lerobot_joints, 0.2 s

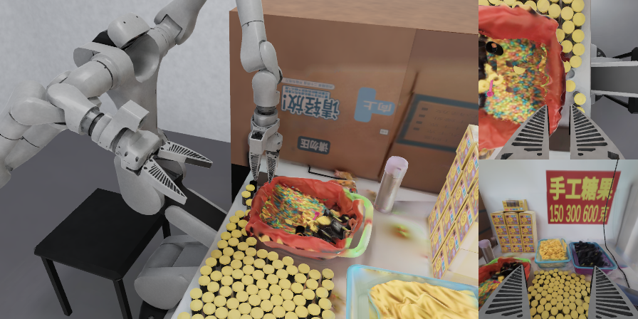R joints -130 -28 99 -168 135 -63 -39, 350 -332 378, 92 1 -38, 0 -100 -1, 119. L joints -57 -1 147 -112 -105 30 -25, 396 48 129, 0 0 -100, -100 0 0, 38. Camera 670 -939 896, -28 78 -56, 94 34 0
{"right_j1.pos": -130.1, "right_j2.pos": -28.5, "right_j3.pos": 99.2, "right_j4.pos": -168.1, "right_j5.pos": 134.8, "right_j6.pos": -62.9, "right_j7.pos": -39.2, "right_grip.pos": 99, "left_j1.pos": -56.7, "left_j2.pos": -0.7, "left_j3.pos": 146.9, "left_j4.pos": -111.9, "left_j5.pos": -104.5, "left_j6.pos": 30.2, "left_j7.pos": -24.6, "left_grip.pos": 32}

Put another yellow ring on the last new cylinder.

{"right_j1.pos": -130.1, "right_j2.pos": -28.5, "right_j3.pos": 99.2, "right_j4.pos": -168.1, "right_j5.pos": 134.8, "right_j6.pos": -62.9, "right_j7.pos": -39.2, "right_grip.pos": 99, "left_j1.pos": -53.3, "left_j2.pos": -4.4, "left_j3.pos": 146.2, "left_j4.pos": -103.0, "left_j5.pos": -103.2, "left_j6.pos": 31.6, "left_j7.pos": -29.5, "left_grip.pos": 33}
